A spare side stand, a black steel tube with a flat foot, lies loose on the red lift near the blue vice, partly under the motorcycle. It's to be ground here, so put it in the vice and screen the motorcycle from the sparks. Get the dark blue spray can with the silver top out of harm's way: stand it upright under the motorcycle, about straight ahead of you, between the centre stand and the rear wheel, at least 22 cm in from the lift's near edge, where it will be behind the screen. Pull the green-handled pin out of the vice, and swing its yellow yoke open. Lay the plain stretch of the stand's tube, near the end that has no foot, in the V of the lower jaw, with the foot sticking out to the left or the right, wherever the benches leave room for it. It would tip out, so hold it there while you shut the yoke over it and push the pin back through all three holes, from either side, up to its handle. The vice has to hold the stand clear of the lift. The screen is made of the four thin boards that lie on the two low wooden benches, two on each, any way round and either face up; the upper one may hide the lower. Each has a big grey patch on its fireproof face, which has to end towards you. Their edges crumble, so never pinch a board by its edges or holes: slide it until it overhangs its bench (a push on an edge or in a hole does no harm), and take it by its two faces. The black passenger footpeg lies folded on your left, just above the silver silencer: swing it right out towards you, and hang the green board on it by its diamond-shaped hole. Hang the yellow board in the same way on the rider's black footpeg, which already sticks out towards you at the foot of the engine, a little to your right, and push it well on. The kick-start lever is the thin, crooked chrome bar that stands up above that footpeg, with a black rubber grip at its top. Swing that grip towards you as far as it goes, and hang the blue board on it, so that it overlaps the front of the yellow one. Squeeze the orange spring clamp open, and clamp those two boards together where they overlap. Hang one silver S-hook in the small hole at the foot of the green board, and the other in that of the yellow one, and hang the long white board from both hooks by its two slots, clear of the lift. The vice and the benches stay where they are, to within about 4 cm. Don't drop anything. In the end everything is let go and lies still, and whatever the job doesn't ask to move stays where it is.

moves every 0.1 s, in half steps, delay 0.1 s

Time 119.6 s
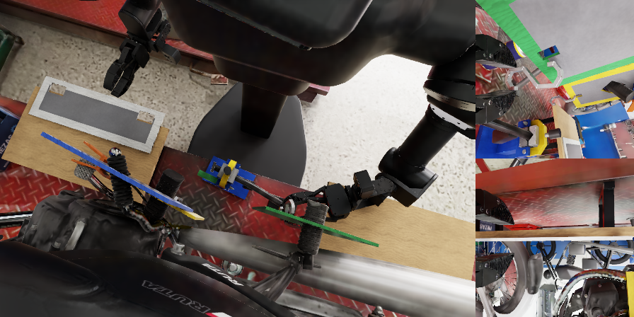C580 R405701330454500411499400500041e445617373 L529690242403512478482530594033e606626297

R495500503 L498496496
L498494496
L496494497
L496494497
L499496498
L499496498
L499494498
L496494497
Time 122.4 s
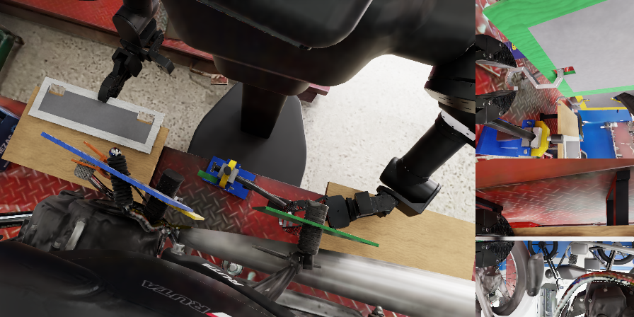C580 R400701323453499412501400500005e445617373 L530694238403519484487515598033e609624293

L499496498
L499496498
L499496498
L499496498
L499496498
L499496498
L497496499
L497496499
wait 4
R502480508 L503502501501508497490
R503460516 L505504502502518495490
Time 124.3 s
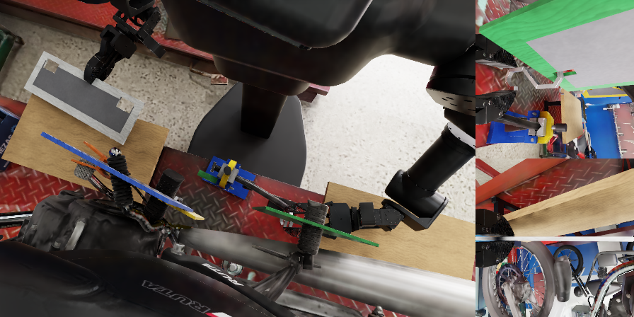C580 R393684336434524429470405495005e453586392 L531694238403523498502514599042e612622287

R459384562512550450496e516304532 L542488500500500500507
R477398544508546447496e491312509 L560486509500496500500
R501418524505540442496 L564484518502492499500
R535444490497534439496 L553472559504468500508
R559464470488530439496e467386469 L537458595507446501508
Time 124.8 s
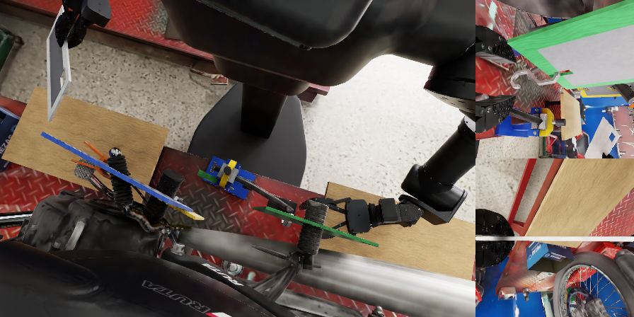C580 R389666348433562460429430509005e457548397 L542690239403523491494514599049e616617292

R584486449481528438496e452414470 L508424605518446509516
R598500442480524436496 L489388565520448519512e526400636
R600504436480526434496 L471366523514454524515e504416615
R598506440480526434496 L468366502511456523511
R597506438478526435496 L474364483495452522509
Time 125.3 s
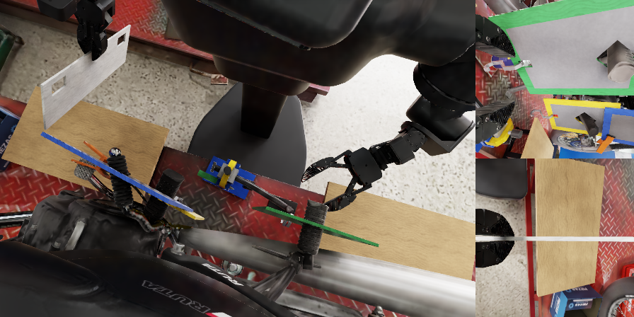C580 R415665336474588461410492542005e448531391 L540663252416514447446497584069e621596325

R596506441478526435496e450504493 L481364483484446521505
R579508442475530439496e453522500 L488368479476440518500
R564512449474534441496 L490368474470436517500e370494613
R525520459469542450496 L492382475472442516500e375502587
R497524466465546455496 L493394477474450515500
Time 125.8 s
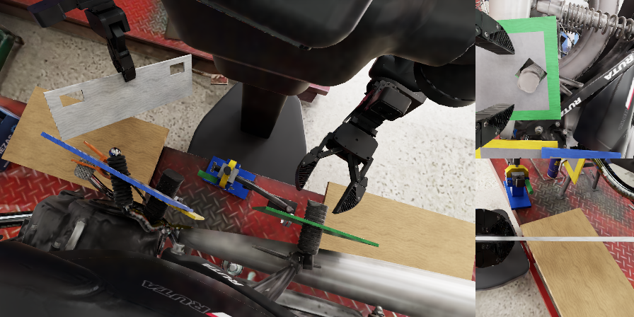C580 R433667324506583444434545561005e440535391 L537633247449490414414501551073e605589347

R467528474466552461496 L491438467485470510500
R455528475467556463496 L487472455494486505500
R453528476466556465496 L488490461e529530473
R454530478466554465496e526594517 L489494472e548526466
R458528478468550466496 L485496483
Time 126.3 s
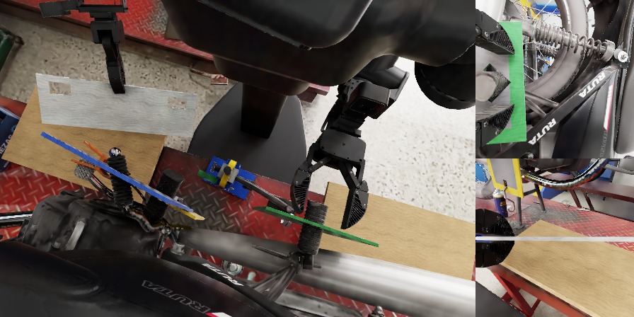C580 R425672317498559420489580559005e441554396 L535622238468480408406500533073e593594352

R460526477470548470496 L490496485
R473518482478534477496 L493498486e535516472
R485514487486522485496 L493498486e547518464
R494508492495510494496 L500496518
R501504493 L511496546
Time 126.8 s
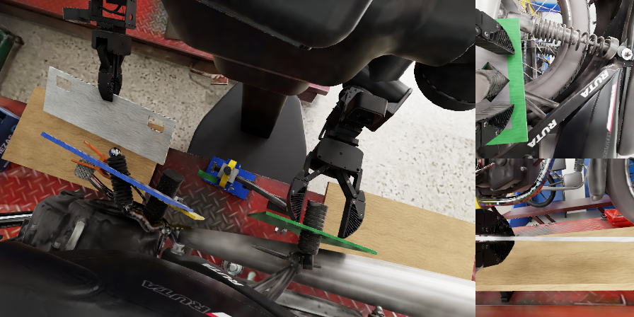C580 R416677314481545413523589541005e445568397 L534622236467479408406500533073e602596346

R504502494 L523518571505504497500
R504500494 L528534582509506496500e543450497
R504500494 L531580574520516486508e563458474
R504500494 L525616561528528480508
R504500494 L530630552531530476512
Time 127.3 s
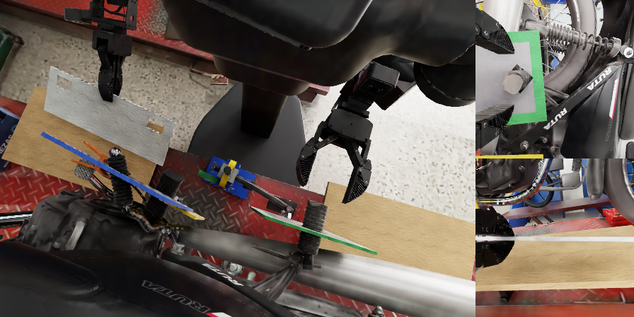C580 R416677314480545413523588540005e446569397 L541635253456493410410503544078e612587343

R504500494 L530628552531528476509
R502498495 L530628552531528476512e537488467
L530630554531528476508e529494468
L534630552531526476511
L531628551531528476508
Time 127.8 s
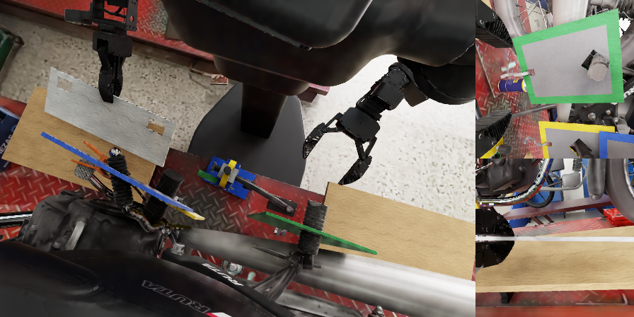C580 R417677313481545413523588540005e446569397 L547665265439524424423505564091e622584334

L527616547527526478510
L525606543526524481508
L517578532520518486507e505512487
L512552521511512490500e496512497
L508524507505504496500
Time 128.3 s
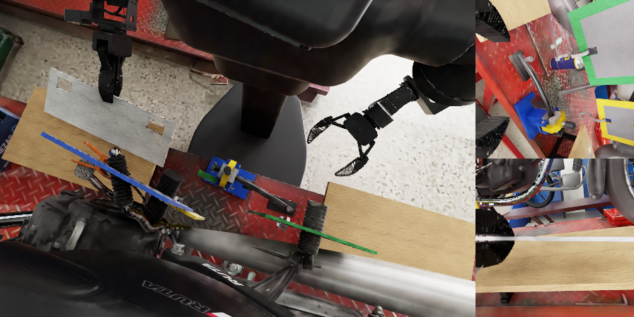C580 R417677313481545413523588540005e446569397 L553691276431549446439500579103e627586325

L503510501
hold
hold
hold
hold
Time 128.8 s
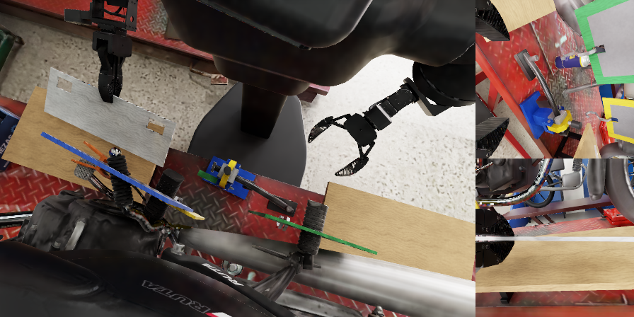C580 R417677313481545413523588540005e446569397 L554692276431550447439500579104e627587325

hold
hold
hold
hold
hold
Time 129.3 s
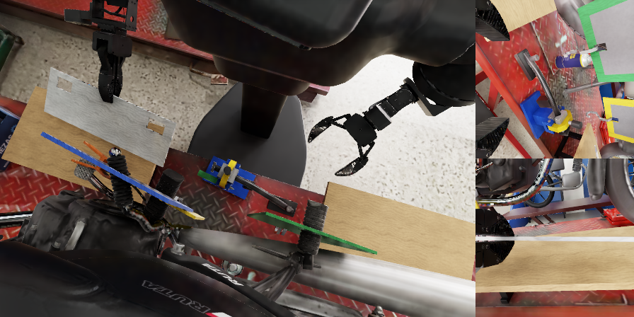C580 R417677313481545413523588540005e446569397 L554692276431550447439500579104e627587325

hold
hold
hold
hold
hold
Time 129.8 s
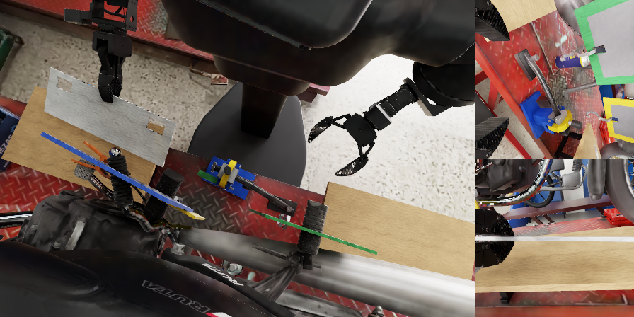C580 R417677313481545413523588540005e446569397 L554692276431550447439500579104e627587325

hold
hold
hold
hold
hold
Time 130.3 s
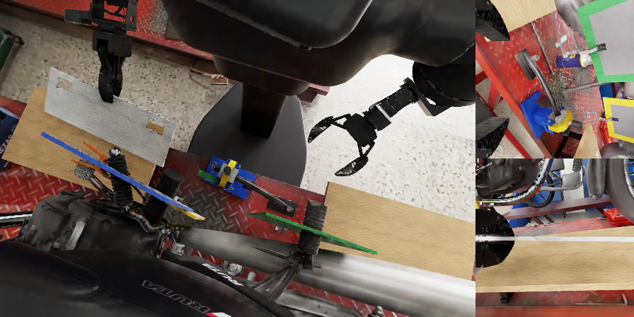C580 R417677313481545413523588540005e446569397 L554692276431550447439500579104e627587325

hold
hold
hold
hold
hold
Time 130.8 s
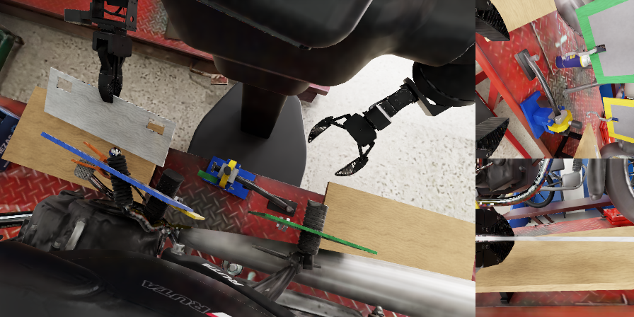C580 R417677313481545413523588540005e446569397 L554692276431550447439500579104e627587325

hold
hold
hold
hold
hold
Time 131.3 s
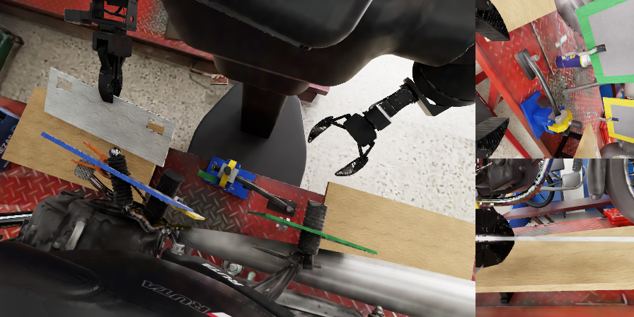C580 R417677313481545413523588540005e445568397 L554692276431550447439500579104e627587325

hold
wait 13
R507490479510494493496
R513480458518488487496
R523462427527480483496
R531460412535478481496
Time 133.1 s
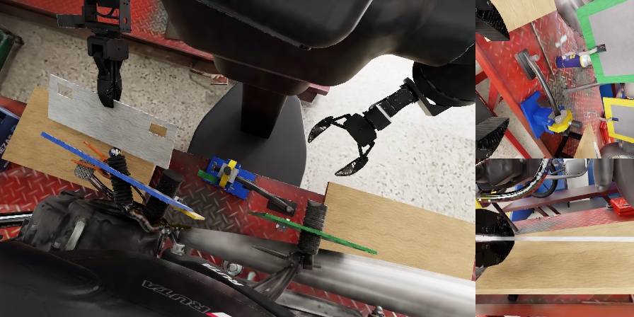C580 R419675308489555418527582551005e442565397 L554693276431550447439500579104e627587325

R545468401536482487496
R553484403537488493496
R564496403535494499496
R570502400532494502496e470628474
R579504402528496502496e473666453
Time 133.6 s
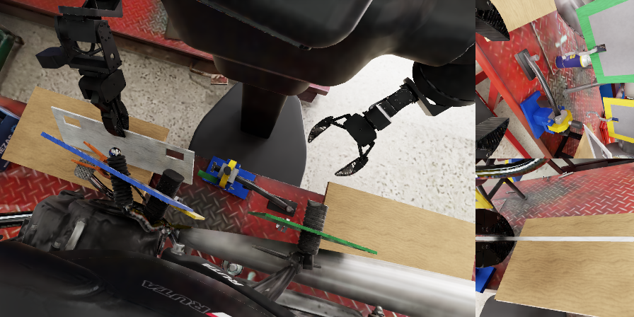C580 R431675287500585448525551583005e432574391 L554693276431550447439500579104e627587325

R581502401524496504496
R597498416517494498496
R606492425509492496496
R606492453500492496496
R604488468491490495496
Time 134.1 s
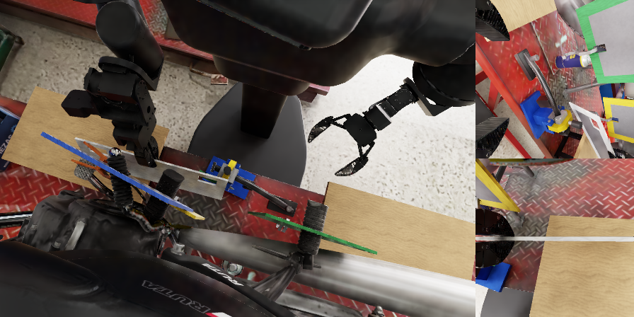C580 R452674270500592460519539590005e434606379 L554693276431550447439500579104e627587325

R605486496488488493496
R602482509482488491496e549474537
R604484519481488487496e535456545
R603486521480488485496
R587504511486486476496
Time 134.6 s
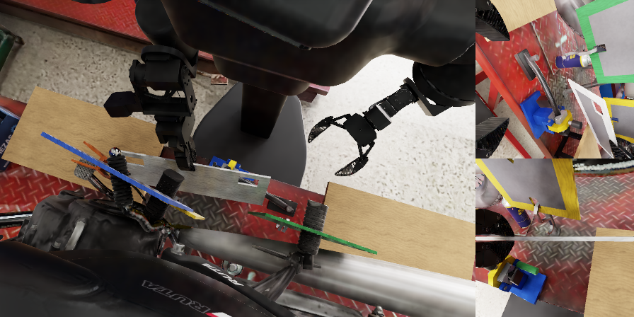C580 R474670269509584447514552584005e442606382 L554693276431550447439500579104e627587325

R574524502493482468496
R527540478499484470496
R499548465506486471496
R479552452510492480496e463548442
R479552448513494485496e488554442
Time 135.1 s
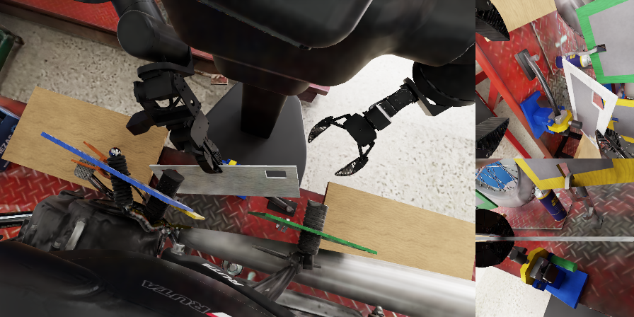C580 R487679266542577451519545587005e433609375 L554693276431550447439500579104e627587325

R496546451514498493496
R503542450513502505496
R526534457513506514496
R534530459514508520496
R549522463514510524496
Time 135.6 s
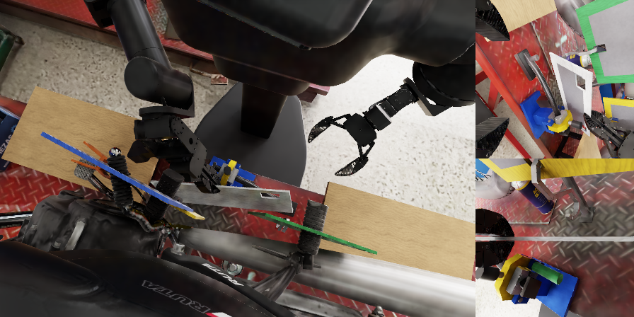C580 R488690256534586461519534592005e441624361 L554693276431550447439500579104e627587325

R550520465515510531496
R552516470512508525496
R543512475509506518496
R523508489504502509496e520514459
R511504495e494508478
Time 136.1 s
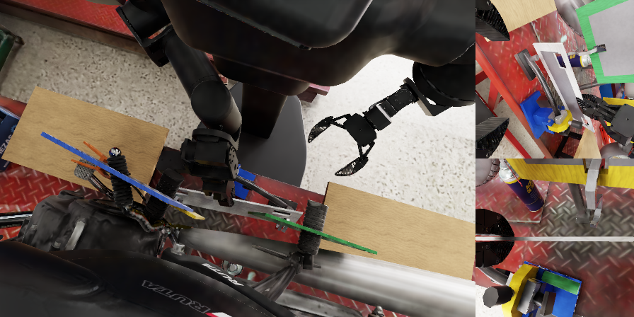C580 R497694250514594468519529594005e458633348 L554693276431550447439500579104e627587325

hold
hold
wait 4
R496496495
R491492491498500501496
R490492483492500502496
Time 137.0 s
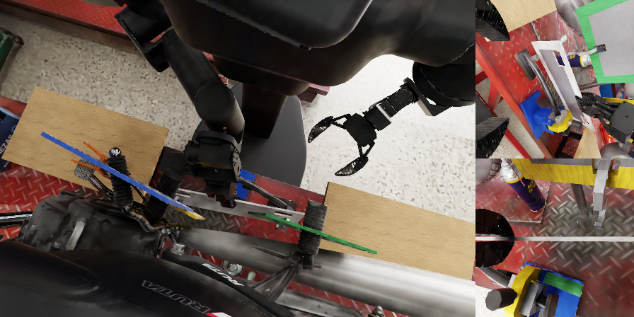C580 R496694249513594468518530594005e456634346 L554693276431550447439500579104e627587325

R491494477488500503496e472504487
R493498477488500503496e470504483
R496498473486498502496
R495500476487500502496
R495502480490500503496
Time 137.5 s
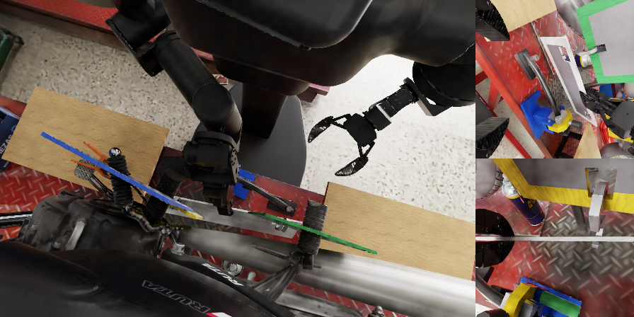C580 R494693243511590457518541590005e452634344 L554693276431550447439500579104e627587325

R498510487494500501496e483502488
R499518494e482502486
R496520497
R499516498
R500510500
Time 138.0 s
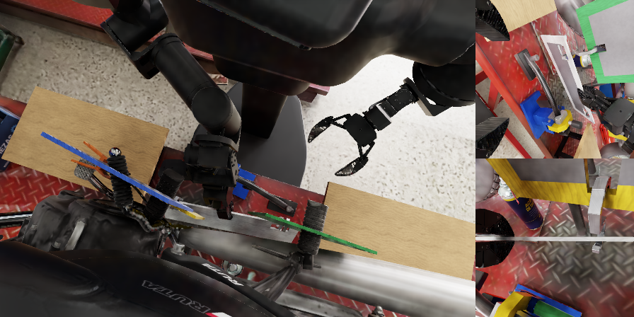C580 R494696241511588455518543588005e450634343 L554693276431550447439500579104e627587325

hold
hold
hold
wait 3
R499500498498500501526
R500500500498500501526
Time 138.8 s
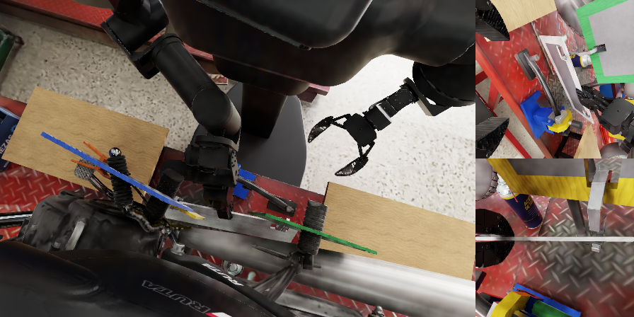C580 R494697241511588454518544588008e450634342 L554693276431550447439500579104e627587325

R499502503501500502522
R500502504503500501509
hold
hold
hold
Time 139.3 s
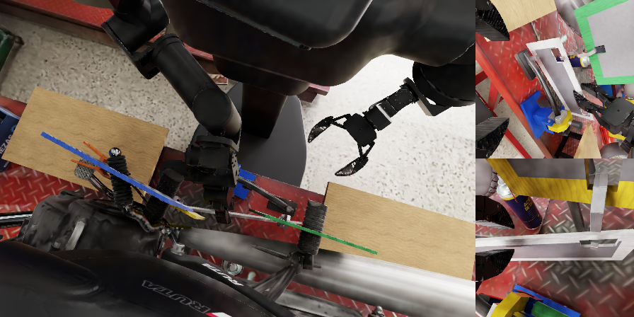C580 R494697241510588454518544588030e450634343 L554693276431550447439500579104e627587325

hold
R498484510
R498466519
R484468523490494483500
R474482524482488467500
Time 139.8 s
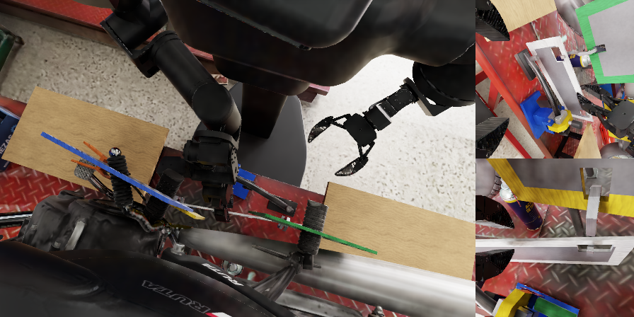C580 R494693243513587453518544588030e447632345 L554693276431550447439500579104e627587325

R444474540484494461500
R441456548486498456500
R446446555492504466500
R451444555499508479500
R477454544499506485500
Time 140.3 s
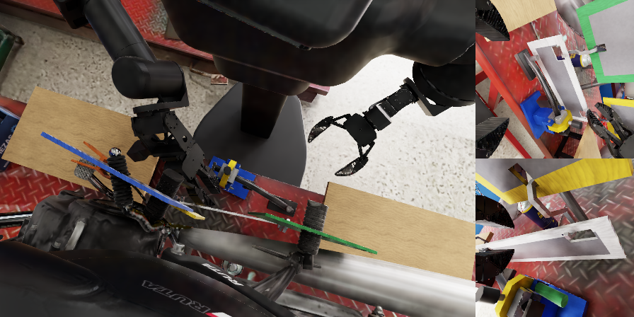C580 R484681254543571444534545583030e422615363 L554693276431550447439500579104e627587325

R482470533500502491500
R493486517
R495496504e503494507
Re507502505
hold
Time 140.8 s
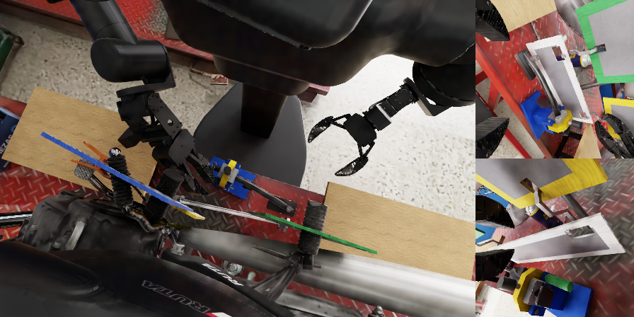C580 R482677258545569443536544582030e418607368 L554693276431550447439500579104e627587325

hold
hold
hold
hold
hold
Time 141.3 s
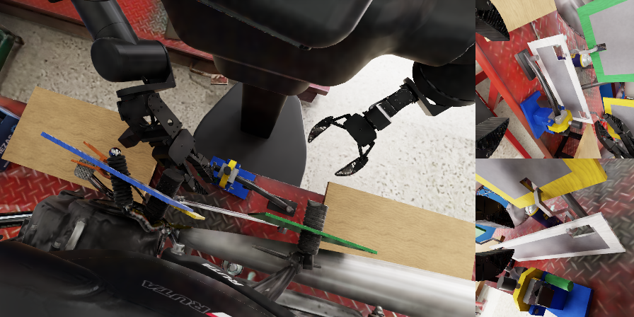C580 R482677258545569443536544582030e419608369 L554693276431550447439500579104e627587325

hold
hold
hold
hold
hold
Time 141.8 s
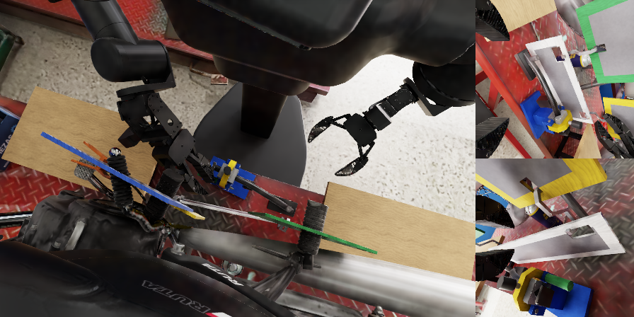C580 R482677258545569443536544582030e419608369 L554693276431550447439500579104e627587325

hold
hold
hold
hold
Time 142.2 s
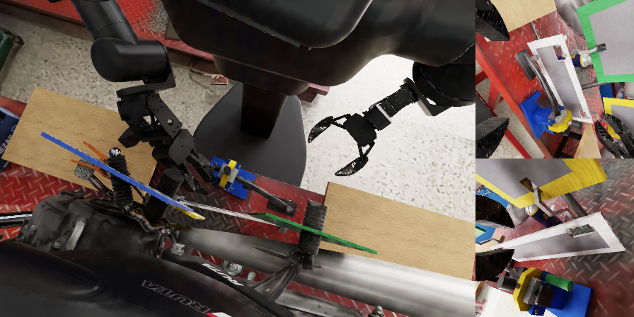C580 R482677258545569443536544582030e419608369 L554693276431550447439500579104e627587325

hold
hold
hold
hold
hold
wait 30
done
